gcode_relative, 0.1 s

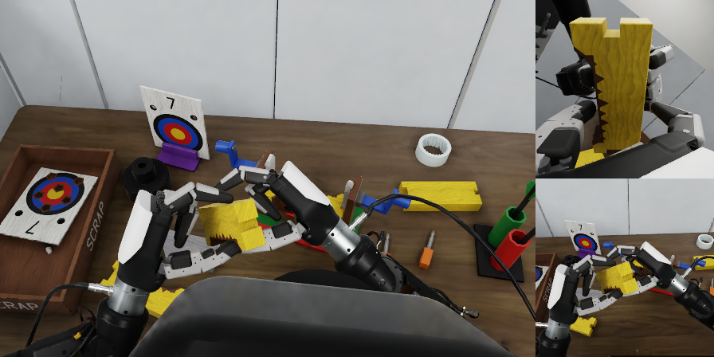R 351 87 272, -38 93 1, 73 29 62, 60, tips -5 100 187, -5 179 181, -14 122 115, -33 124 111, -52 128 109. L 322 82 304, 13 -98 11, 59 17 79, 47, tips 10 108 183, 8 174 178, 17 123 114, 36 124 110, 55 128 108. Camera -3 21 815, 61 2 -79, 4 -100 0

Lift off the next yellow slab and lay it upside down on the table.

T1 G91 G1 X0.0 Y0.0 Z0.0 A0.3 B0.0 C0.0 S24.8
T1 M100 (thumb) 0.0 6.4 -1.0
T1 M100 (index) 0.0 -5.9 -0.9
T2 G91 G1 X0.0 Y0.0 Z0.0 A0.0 B0.0 C0.0 S24.8
